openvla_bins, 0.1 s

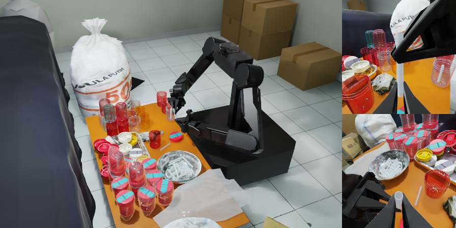R 21 -10 1887, -16 83 -53, -93 6 36, 9. L 36 37 1902, -81 -32 50, 59 -44 67, 8. Camera 1268, 0 -83 -56

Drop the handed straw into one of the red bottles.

128 128 128 128 128 128 17 128 128 128 128 128 128 65
